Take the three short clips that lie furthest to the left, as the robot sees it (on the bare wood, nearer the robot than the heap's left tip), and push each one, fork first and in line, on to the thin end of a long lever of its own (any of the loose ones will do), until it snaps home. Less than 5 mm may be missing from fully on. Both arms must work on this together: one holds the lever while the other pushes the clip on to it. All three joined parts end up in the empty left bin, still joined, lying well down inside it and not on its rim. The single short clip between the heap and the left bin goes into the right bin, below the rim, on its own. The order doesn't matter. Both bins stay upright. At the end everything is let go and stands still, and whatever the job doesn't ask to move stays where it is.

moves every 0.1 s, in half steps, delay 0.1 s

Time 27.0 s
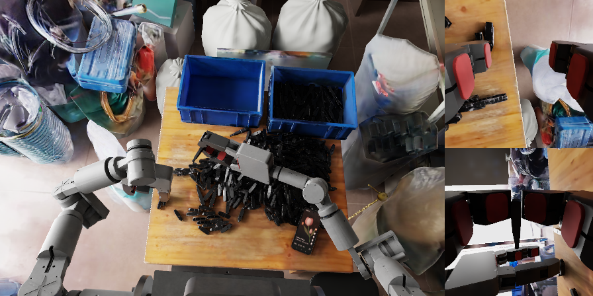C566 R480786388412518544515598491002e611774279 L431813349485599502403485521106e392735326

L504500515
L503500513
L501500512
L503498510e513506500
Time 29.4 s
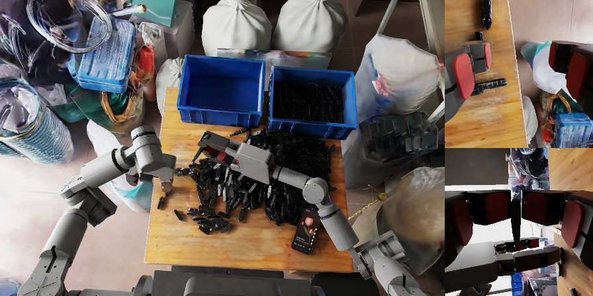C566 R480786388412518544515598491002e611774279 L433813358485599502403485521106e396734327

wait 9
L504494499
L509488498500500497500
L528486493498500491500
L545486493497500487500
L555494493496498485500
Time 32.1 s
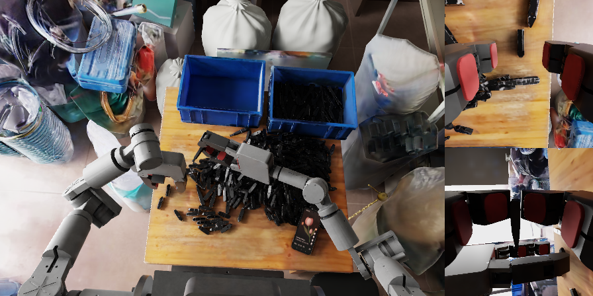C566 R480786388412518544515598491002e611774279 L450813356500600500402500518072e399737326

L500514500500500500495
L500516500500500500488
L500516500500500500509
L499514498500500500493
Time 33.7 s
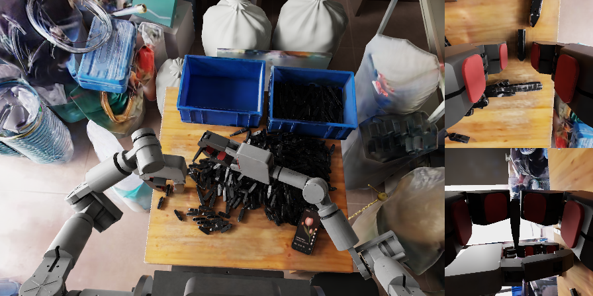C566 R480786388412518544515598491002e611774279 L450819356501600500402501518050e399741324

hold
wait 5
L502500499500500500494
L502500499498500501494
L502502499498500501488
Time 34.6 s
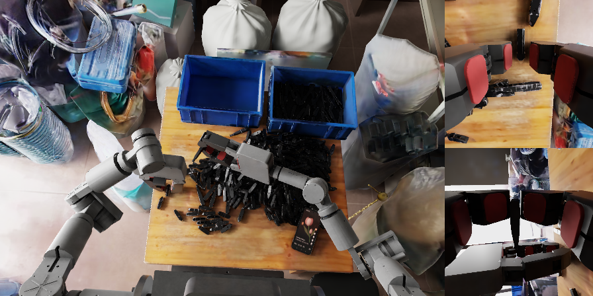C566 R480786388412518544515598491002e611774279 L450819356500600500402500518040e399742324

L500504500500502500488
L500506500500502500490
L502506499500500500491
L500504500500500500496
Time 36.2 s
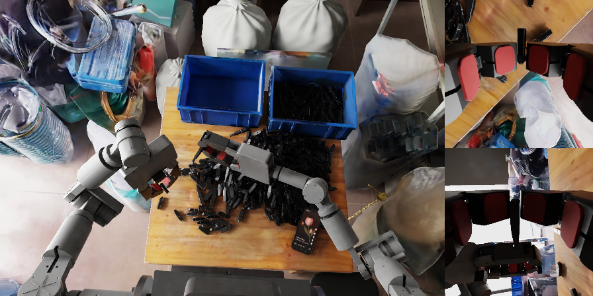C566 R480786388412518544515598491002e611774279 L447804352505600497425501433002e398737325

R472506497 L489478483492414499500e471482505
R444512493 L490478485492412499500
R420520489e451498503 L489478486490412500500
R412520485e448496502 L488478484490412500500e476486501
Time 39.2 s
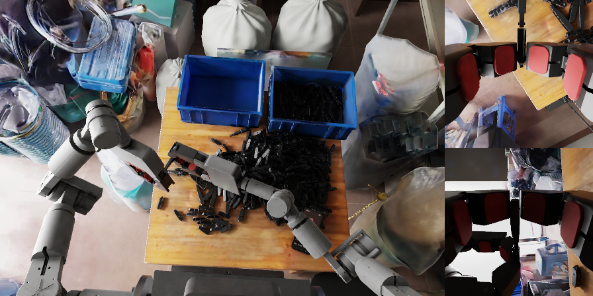C566 R453791379412518544515598491002e594775277 L443792352516598492581482444002e386724327

L498500504
L497502502
L495502504
L495500504
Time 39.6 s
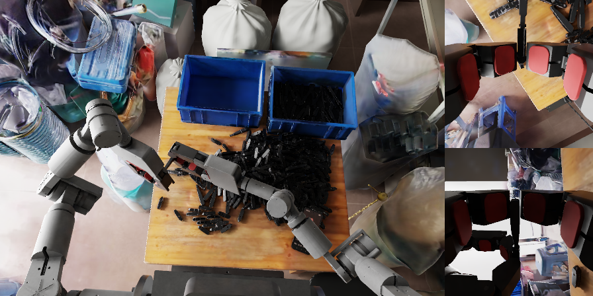C566 R453791380412518544515598491002e594775277 L443792353516598492581482444002e386724327

L498500504
L498500504
L504500505
L508500504
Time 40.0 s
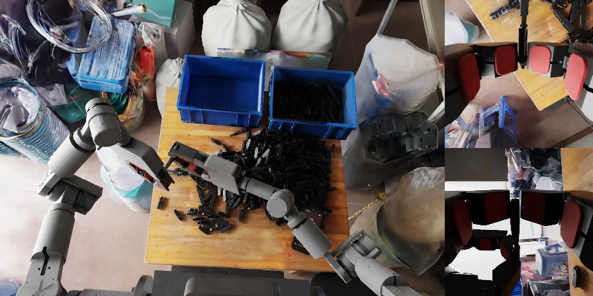C566 R454791380412517544515598491002e594775277 L443792353516598491581482443002e386724327

L511498507
L509498511
L507500512508500514500
L504500512517500528500
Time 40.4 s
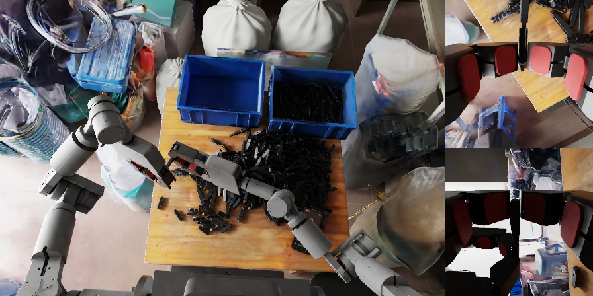C566 R454792380412518544515598491002e594775277 L444792355513599493581485444002e387723328

L507498509502500503500
L508498507487500477500
L505500506481500469500e463520488
L505500503481500469500e471520489
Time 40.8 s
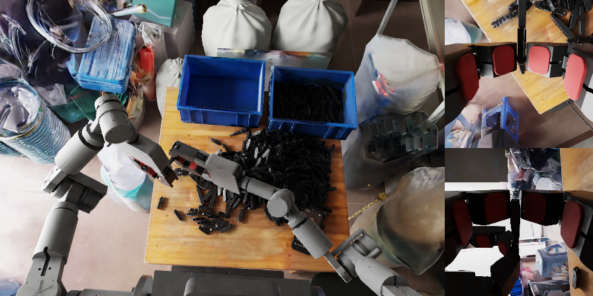C566 R454791380412517545515598491002e594775277 L446791357516598491580482443002e390722328

L502502503497498492500
L501500504510498515500
L500500503507500512500
hold
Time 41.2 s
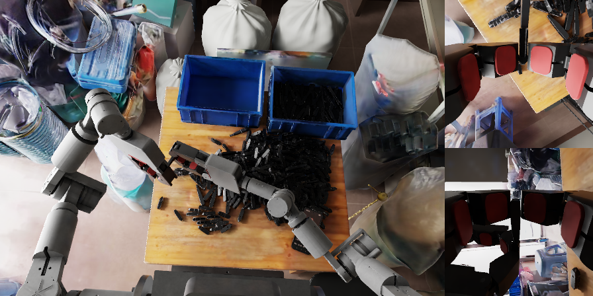C566 R454791381412518545516598492002e594775277 L446792357519598489580478445002e389723328

hold
hold
R499500498501502502540
R500500500501502502540
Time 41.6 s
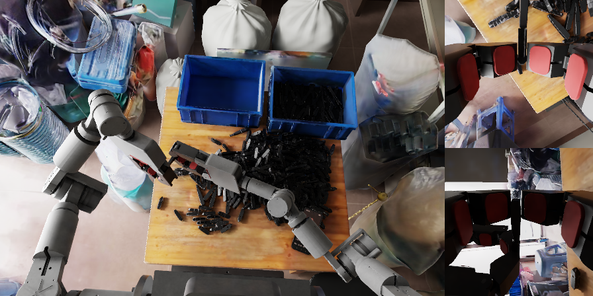C566 R454791381412517545515598492007e594775277 L446792357518598489580479444002e389723328

R502502499500500500540
R503500500500500500540
R509498495500500500540
R517496492500500500530
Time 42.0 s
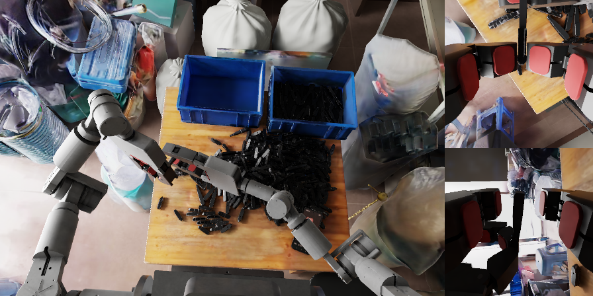C566 R453792379412517544515598491083e595775276 L446792357518598489580479444002e389723328

R539494482500500500525
R560490473500500500507
R581488477 L503486513507512499500
R592486484 L505474526513526497500
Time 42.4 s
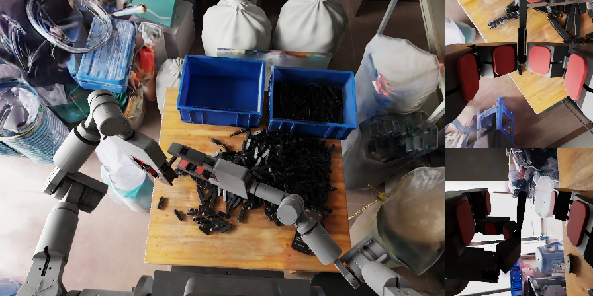C566 R463789375412517544515599492106e604778273 L446791358518598490579479443002e390722328

R603486498 L512450551525552493500e509474505
R610482508 L515430572537570492500e509464505
R613482511 L522428584540578496500
R614484513e607466500 L528432587543580500500
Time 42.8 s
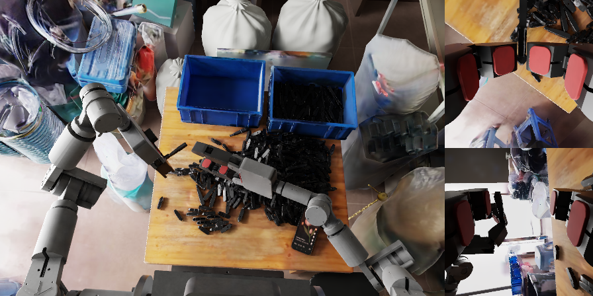C566 R485786375412517544515598491106e622777271 L449780370521598502548492412002e391717329

R611482512e600460498 L538442594545580503500
R608482512 L547458595545580506500e526484505
R577486508 L548464600546578510500e532494505
R551494506 L550468600547576514500
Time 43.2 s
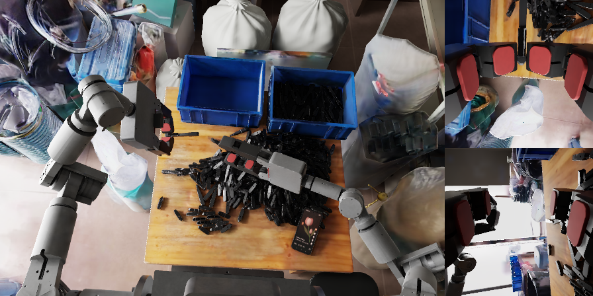C566 R508781378412517545515598491106e640770270 L457769390526594521488524404002e393710330

R524496502 L553474601548574519500
R506500498 L556478601548574523500
L557484602549572527500e532510503
L557492602551570529500e535520503
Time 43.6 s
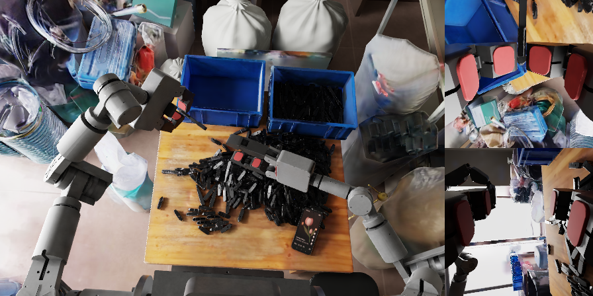C566 R512780379412517545515599491106e644769270 L469764412529588538436547440002e398708331

L554498602550568532500
L554504598548566536500
L546516598548562539500
Re510492503 L542526596548558539500e524538499
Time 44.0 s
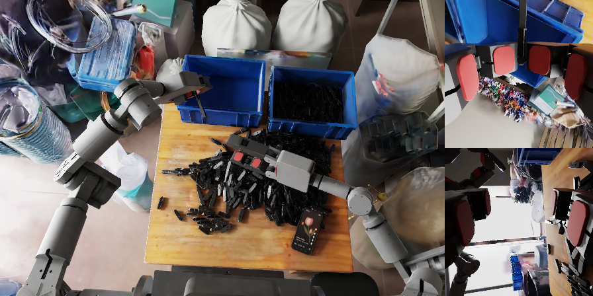C566 R512780378412517544515599491106e644769270 L480764434532578554408539498002e403712331

Re510492503 L540534593546554540500e530544497
L536544591546550543500
L533564571532534531500
L525584552519520518500
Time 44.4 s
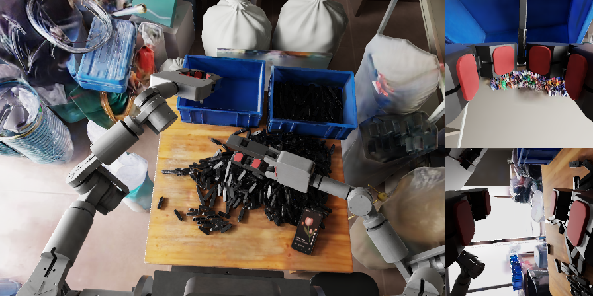C566 R512780378412517544515599491106e645768270 L488772453533568566409504541002e409719330

L518594536509510508500
L513602523
L512580516
L507562509
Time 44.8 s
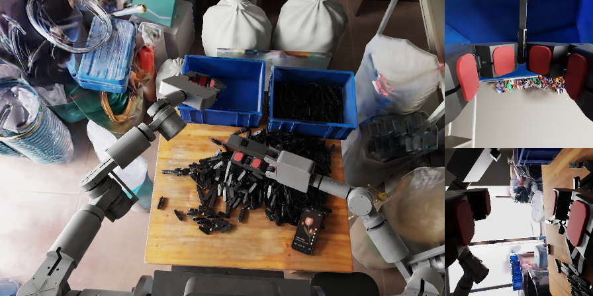C566 R512780378412517544515599491106e645768270 L491793460533566567412497547002e415725329

L504540505
L505522503
L501510502
hold
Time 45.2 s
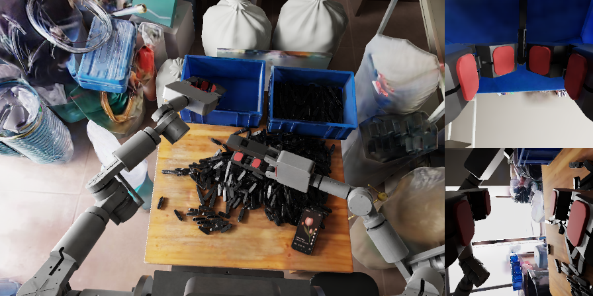C566 R512780378412517544515599491106e645768270 L493801461533566567412496547002e419726328

hold
hold
hold
L500500500500500500540
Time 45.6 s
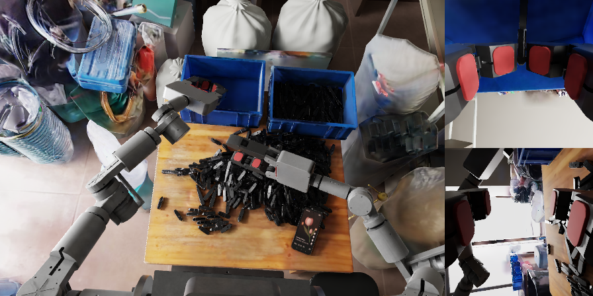C566 R512780378412517544515599491106e645768270 L493800461534566568412496548002e419726328

L500500500500500500540
L500498497500500500528
L499498498500500500513
L498486494500500500505
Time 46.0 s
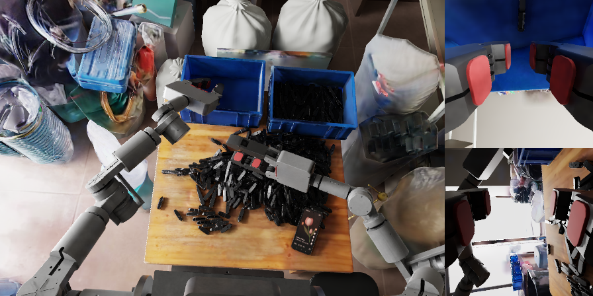C566 R512780378412517544515599491106e645768270 L494800461534566567412496548051e418727328

L495474491500500500508
L490450485
L490428480
L486410475499498498509
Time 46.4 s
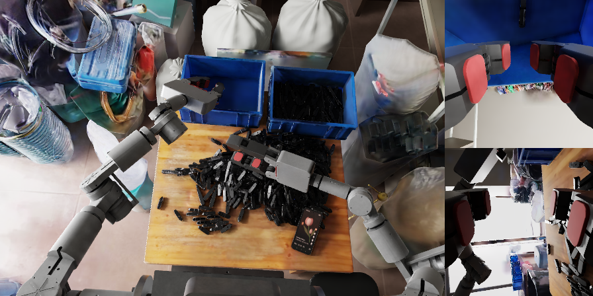C566 R512780378412517544515599491106e645768270 L492792458534566567412496548051e414726328

L486396473498496497505
L483414462488480484540
L477436454477466470540
L475460446467450457520
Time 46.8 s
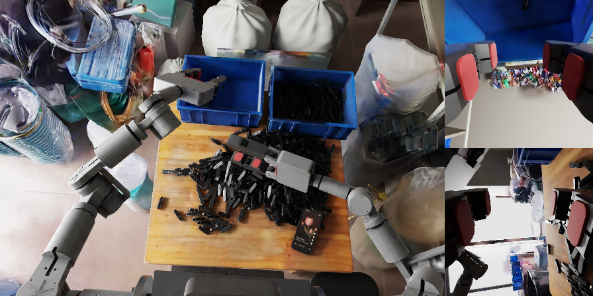C566 R512780378412517544515599491106e645768270 L489773451533567566408507539093e409721330

L473476440459438451518e520506497
L466484440459434451505e525506496
L471488437459432454500
L472484438459430454500
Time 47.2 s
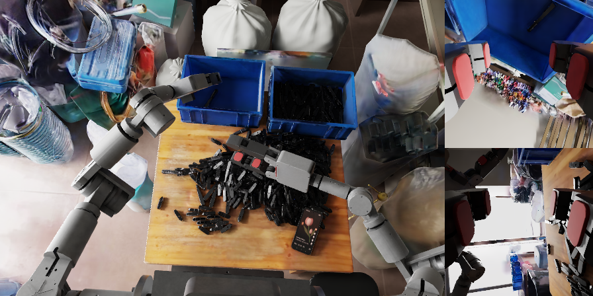C566 R512780378412517544515599491106e645768270 L482768439529575560411544487106e411721330

L472484438461428454500
L472488441464426457500
L469500438462424458500
L469510438464420460500e510496500
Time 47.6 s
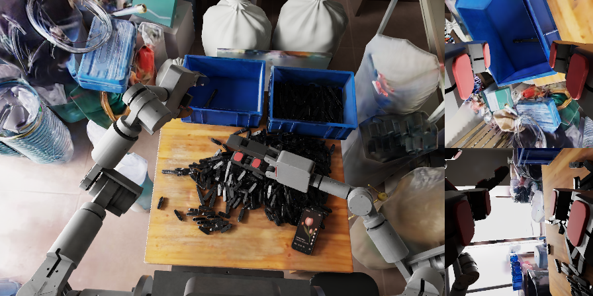C566 R512780378412517544515599491106e645768270 L476766426525582551453556432106e416720329

L469518438463418463500e504498499
L468522436464418464500
L468522436466416466500
L471522437467412467500
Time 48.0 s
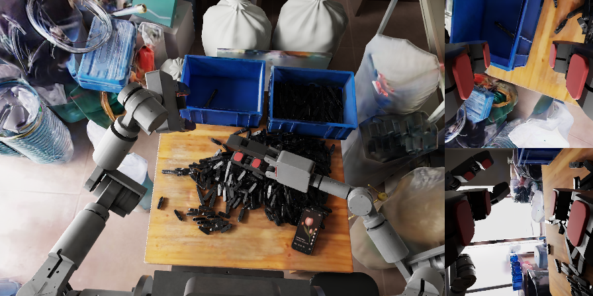C566 R512780378412517544515599491106e645768270 L469769412520589542520538410106e419720328

L470524435467410470500e506506498
L466526440469410473500e496504501
L468530443470412475500
L463538450473408478500
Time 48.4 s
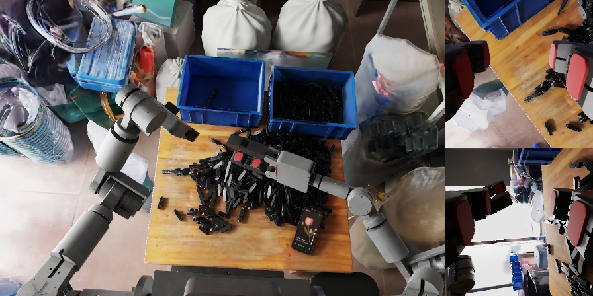C566 R512780378412517544515599491106e645768270 L463774399515594532579508439106e422722327

L464546454474406483500
L464550457475406484500e490516500
L464548460476406486500e477516503
L464552457476406488500
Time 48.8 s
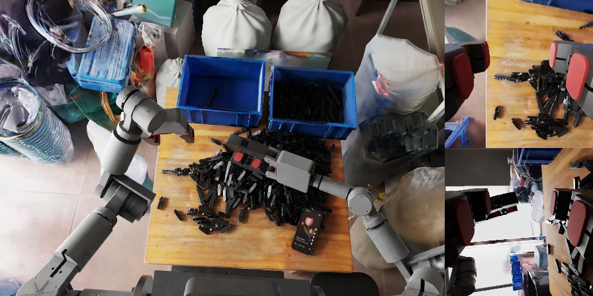C566 R512780378412517544515599491106e645768270 L455783390510597521599489506106e425726326

L464552457478404492500
L465550459481404495500e496522495
L464550460480402498500e486520498
L466552460483408498500
